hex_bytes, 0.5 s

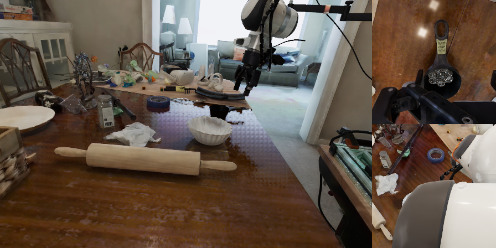R 237 226 845, -19 98 -6, 21 -2 -98, 87. Camera 332, 3 41 91, 100 -7 0

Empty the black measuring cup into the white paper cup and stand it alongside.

7F980A7FA8038017EE000
